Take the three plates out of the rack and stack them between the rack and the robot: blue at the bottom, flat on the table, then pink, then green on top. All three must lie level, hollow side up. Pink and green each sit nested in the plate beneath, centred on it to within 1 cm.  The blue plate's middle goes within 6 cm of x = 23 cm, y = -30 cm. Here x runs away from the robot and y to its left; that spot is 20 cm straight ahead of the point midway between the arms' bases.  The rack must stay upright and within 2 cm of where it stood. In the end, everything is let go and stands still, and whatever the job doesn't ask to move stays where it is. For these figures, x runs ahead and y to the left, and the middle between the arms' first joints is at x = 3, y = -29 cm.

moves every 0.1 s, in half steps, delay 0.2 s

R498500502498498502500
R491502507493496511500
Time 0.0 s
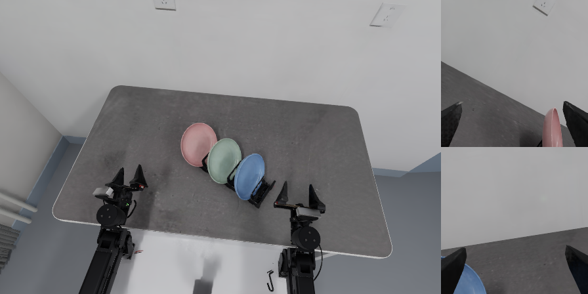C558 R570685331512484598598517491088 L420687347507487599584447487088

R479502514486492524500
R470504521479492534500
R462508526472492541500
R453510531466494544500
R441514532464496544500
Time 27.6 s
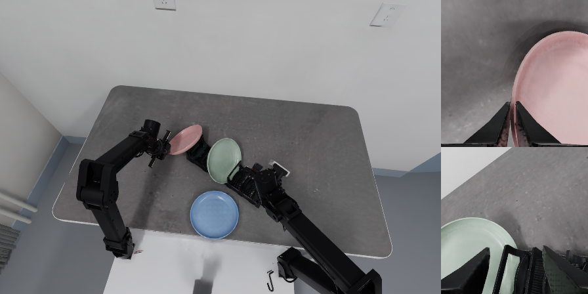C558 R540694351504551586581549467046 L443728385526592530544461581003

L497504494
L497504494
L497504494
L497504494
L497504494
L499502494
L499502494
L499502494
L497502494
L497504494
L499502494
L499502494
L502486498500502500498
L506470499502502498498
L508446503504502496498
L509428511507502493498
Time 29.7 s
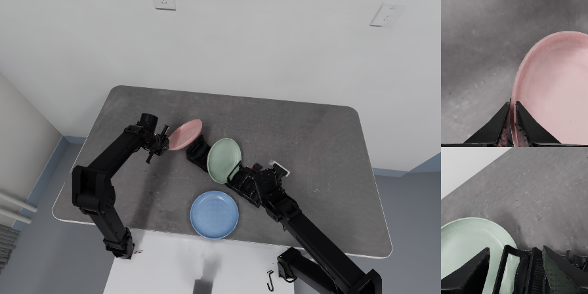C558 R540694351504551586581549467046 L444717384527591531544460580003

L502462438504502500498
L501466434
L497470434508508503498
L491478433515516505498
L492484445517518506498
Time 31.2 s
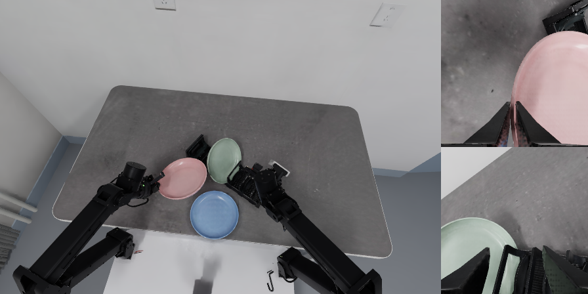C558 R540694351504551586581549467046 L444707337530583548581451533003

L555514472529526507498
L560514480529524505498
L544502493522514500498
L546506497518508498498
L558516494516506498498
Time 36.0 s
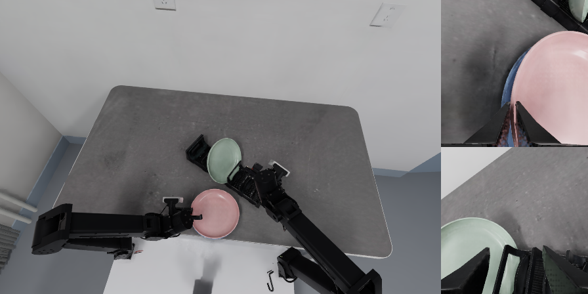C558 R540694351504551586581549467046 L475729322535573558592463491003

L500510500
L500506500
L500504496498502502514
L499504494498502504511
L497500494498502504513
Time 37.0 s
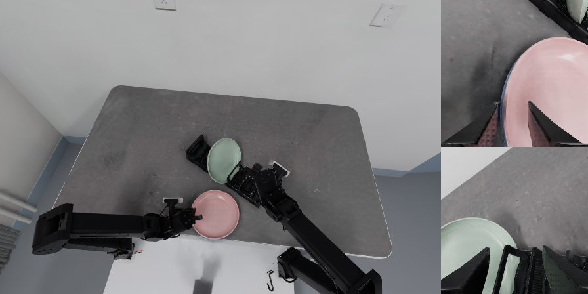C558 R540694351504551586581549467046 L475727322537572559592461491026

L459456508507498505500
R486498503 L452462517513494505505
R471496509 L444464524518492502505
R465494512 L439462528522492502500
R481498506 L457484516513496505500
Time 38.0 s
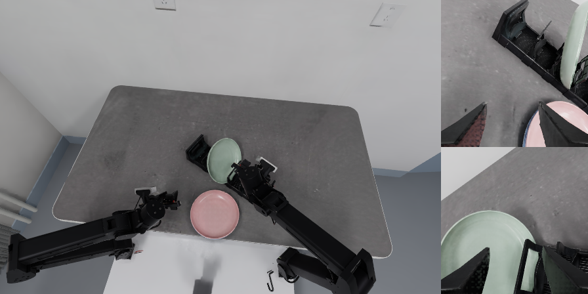C558 R528692354502551586581549468046 L455705332533553578589456493044

R451498511 L451482527516496500500
R443500512 L451478529518496498500
R443500514 L458482524518500500500
R437500517 L460484524518500500500
R447502514 L472486519514502501500
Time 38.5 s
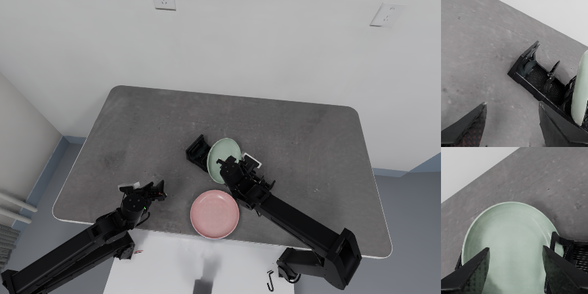C558 R516691357502551586581550468046 L443698339527540588588454494044

R447506516 L476486517514502501500
R442506520 L472486519514502499500
R447508516 L476488519512502499500
R463510514 L478486518514504499500
R475510515 L474486519514502499500
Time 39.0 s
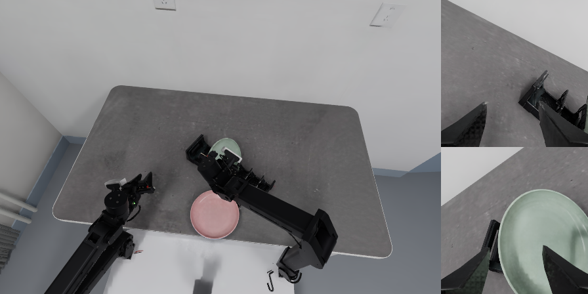C558 R501691362502551586581550468046 L432693345522528593588452494044

R481510512 L478486518514502499500
R490508505 L495492509508506499500
R496508504 L497496506504506502500
R499510506 L491496509504506502500
R499510506 L489496509504504502500
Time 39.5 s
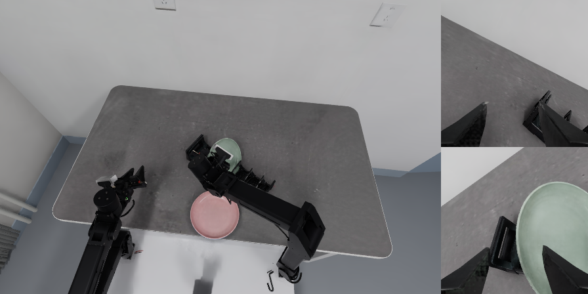C558 R495692365503551586581550468046 L425690349519520596586450493044

R499508506 L497496506504506502500
R499506506 L497498506502506502500
R499506506 L497498506
R499508506 L496498504502504502500
R499508506 L496494504504504502500
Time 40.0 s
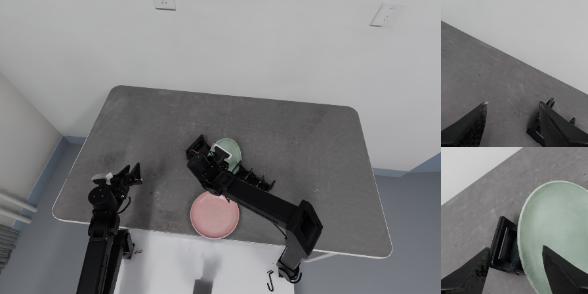C558 R494693366503551586581549468046 L421689351518517597586450493044

R498506504 L500496502504506502500
R498506502 L506498499502506502500
R500506502 L508502497
R500506502 L508504499
R500506500 L508504499
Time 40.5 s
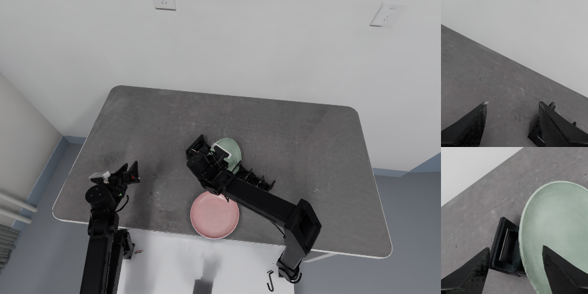C558 R494693367503551586580550467046 L420687352518516597586450492044

R500506500 L506504497
R500506500 L504504498
R500506500 L506504497
R500506500 L506504497
R500504500 L506504497
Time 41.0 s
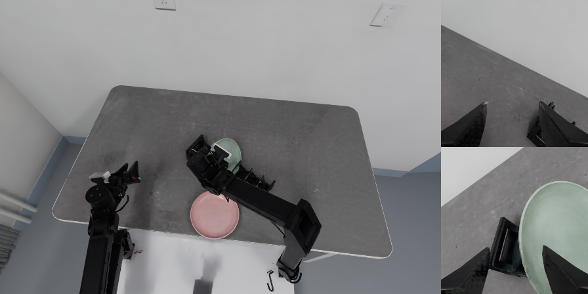C558 R494693367503551586580550467046 L420687352519515597586450491044

L506506499
L506506499
L506504497
L506504497
L506504497
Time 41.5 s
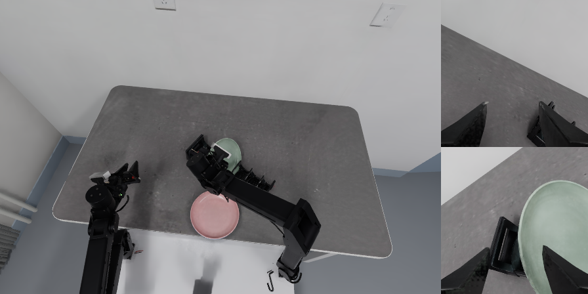C558 R494693367504551586581549467046 L420687352519515597586450491044

L506504497
L506506497
R501512514500502500491 L506506497
R503520526500502500491 L506506499
R503522530500502502495 L506506499
R500510518 L506504497
R497506514500498504488 L504504498
R495508515500498502488 L504504498
R498512516500498502494 L506504497
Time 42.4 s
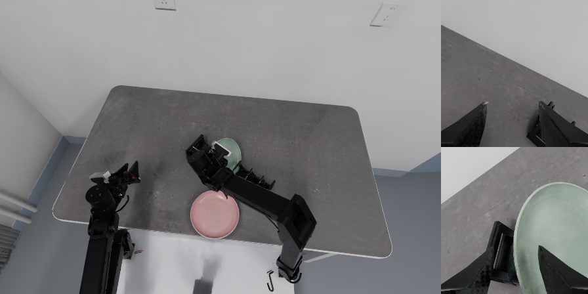C558 R495697371506551586580548466035 L420687352519515597586450491044

R495510515 L506504497
R497506514 L506506497
R495508515 L508506497
R495506515 L506504497
R497504508500498502473 L506506499
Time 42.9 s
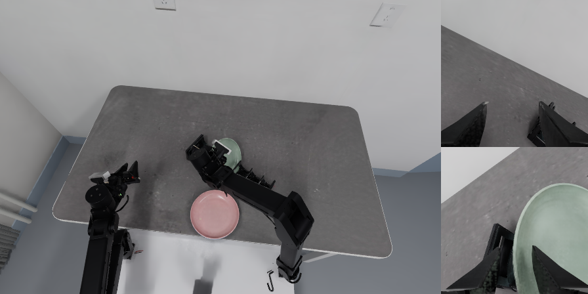C558 R495699374506551586581548466027 L420687352519515597586450491044

R496502504500498502473 L506506499
R496500502500498502487 L506504497
L506504497
L506504497
L506504497
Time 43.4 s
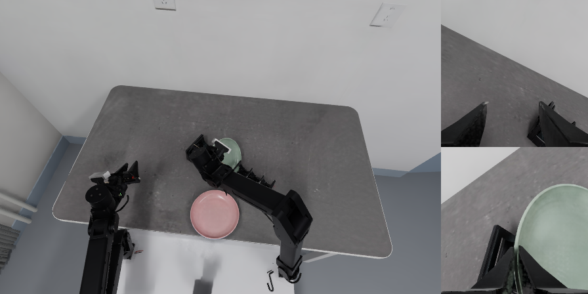C558 R495700376505551586581549466003 L420687352519515597586450491044

L506504497
L506504497
L506504497
L506506497
L506506497
L506506497
L506506499
L506506499
L506504499
L506504497
L506504497
L504504498
L504506500
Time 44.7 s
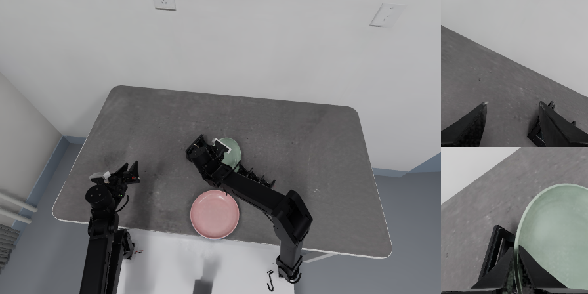C558 R495700376505551586581549466003 L420687352519515597586450491044

L504506500
R494486505 L504504500
R489470509502502500498 L504504498
R485450514 L506504497
R484440516504502500498 L506504499
R487450507 L504506500
R492462499502504496498 L504504500
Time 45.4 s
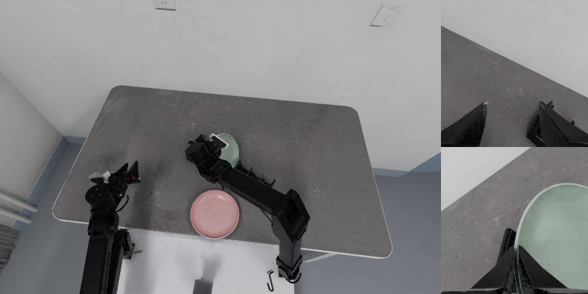C558 R491694378503550586580551468003 L420687352519515597586450491044

R491470489499504494498 L504504498
R490468485499506494498 L504504498
R490472477499504490498 L504504500
R489478469499502486498 L504506500
R488486459498498476498 L504504500
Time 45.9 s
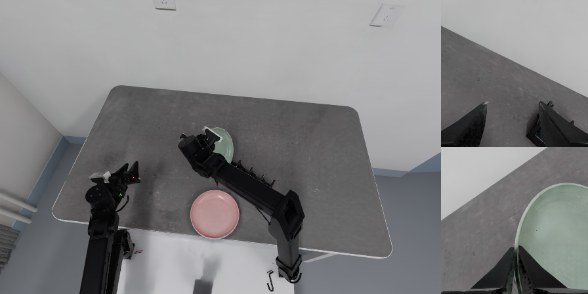C558 R485685377501550586580551469003 L420687352519515597586450491044

R485492451495494470498 L504504498
R488504441492490463498 L504504498
R493514434492488459498 L504504500
R501522432491486457498 L504506500
R505526433494486458498 L504504500
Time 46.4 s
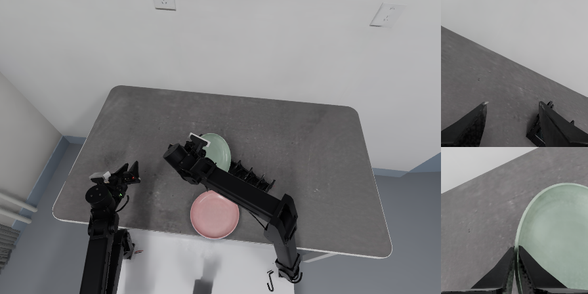C558 R477684366501555583590535475003 L420687352519515597586450491044

R514514460499492470498 L504504498
R516514460499492472498 L504504498
R517518452499490468498 L504504500
R514514458499492472498 L504506500
R514518460499492472498 L504506500
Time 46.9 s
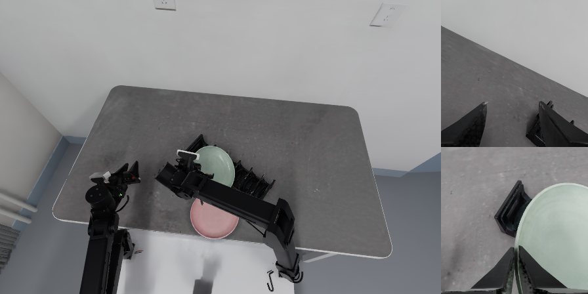C558 R475692352504561579598512486003 L421687352519515597586450491044

R518526456499490468498 L504504498
R516522460499492470498 L504504498
R514524460501490470498 L504504500
R516530458501488468498 L504506500
R514524462501490470498 L504506500
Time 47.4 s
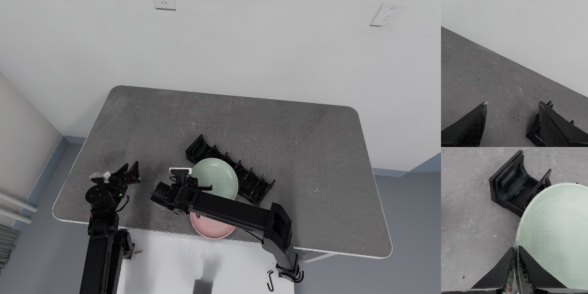C558 R475699340507565575600493497003 L421687352519515597586450490044

R514526464501490470498 L504504498
R516532460499488468498 L502504498
R514526464501488472498 L502504500
R514530464501488472498 L504506500
R512536461499490472498 L504504500
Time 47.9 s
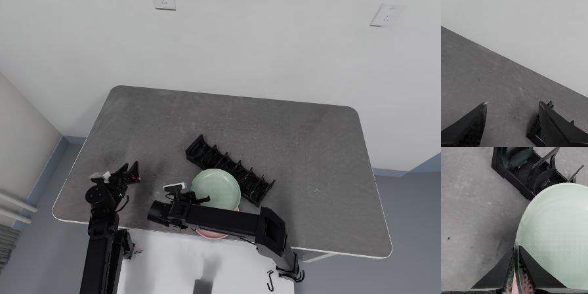C558 R475709329511568573596475509003 L420687352519515597586450491044

R512538459499488472498 L504504498
R514518476502494482498 L504504498
R513512487505498489498 L504504500
R511516489507500493498 L506506499
R507520485508500495498 L506504499
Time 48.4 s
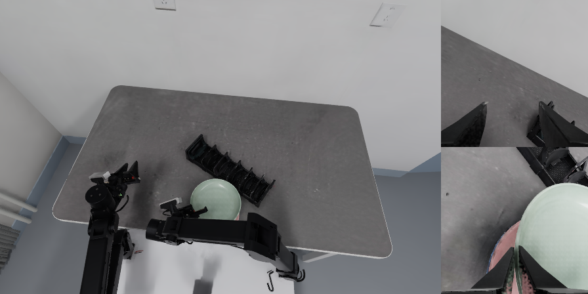C558 R475718320514569571590462519003 L420687352519515597586450491044

R505512489508502495498 L504504498
R507506493506502495498 L502504498
R510504495506502495498 L504504498
R510502497508500495498 L504504500
R508504497508500495498 L504506500
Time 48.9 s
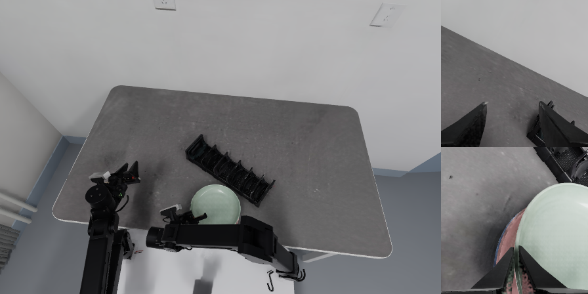C558 R475724316515570570590461520003 L420687352519515597586450491044

R508502497508500495498 L504506500
R508502497508500495498 L504504498
R508496501508502495498 L504504498
R509492505508502495498 L504504500
R511488507508500495498 L504506500
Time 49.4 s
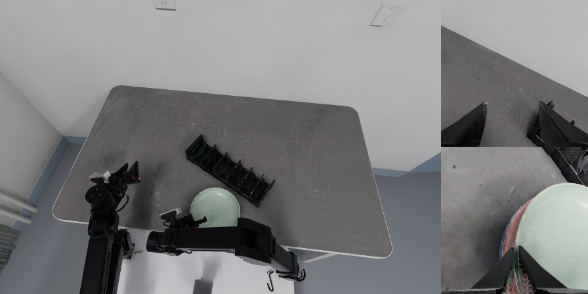C558 R475727313515570570590461520003 L420687352519515597586450491044

R511488507508500495498 L504504500
R511488507508500495498 L504504498
R509486507508500495498 L504504498
R509486507508500495498 L504504500
R511486507508500495498 L506506499
R511488507508500495498 L506504499
R509486507508500495498 L504504498
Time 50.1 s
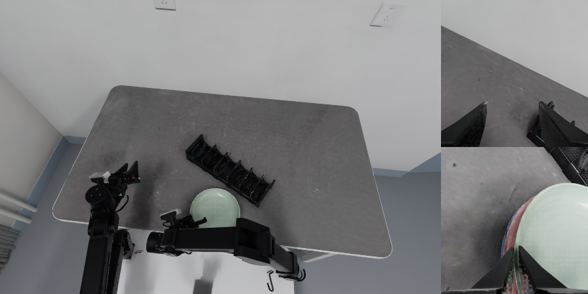C558 R475727313515570570590461520003 L420687352519515597586450491044

R509486507508500495498 L502504498
R509486507508500495498 L504504500
R511486507508500495498 L504504500
R511486507508500495498 L504504500
R509486507508500495498 L504504498
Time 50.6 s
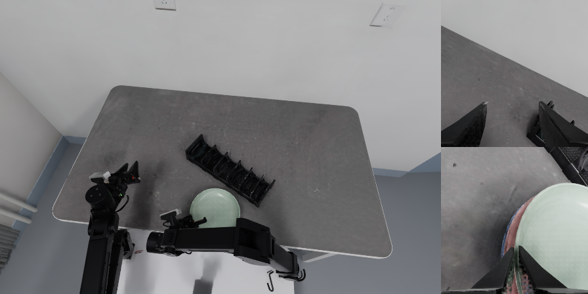C558 R475727313515570570590461520003 L420687352519515597586450491044

R509486507508500495498 L504504498
R507496509510500497498 L504504500
R505506512512500499498 L504506500
R507512511512500499498 L504504500
R507512511512500497498 L504504498
R507504511510500495498 L504504498
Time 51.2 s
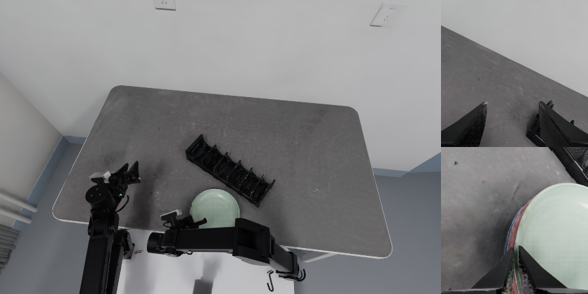C558 R474730313514570570591462519003 L421687352519515597586450491044

R509500511510500495498 L504504500
R509496509508500497498 L504506500
R509496507508500495498 L504504500
R509496505504500498514 L504504498
R511496505502502500511 L504504498
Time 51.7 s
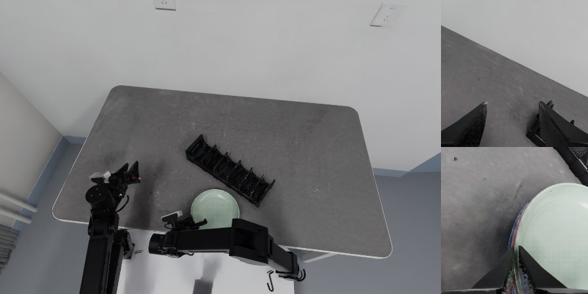C558 R474732314513568572590462519003 L421687352519515597586450491044

R508490503504502498514 L504504500
R505482506504502498508 L504506500
R502464504506500495514 L504506500
R500450500506500495510 L504504498
R506418495506500495534 L504504498
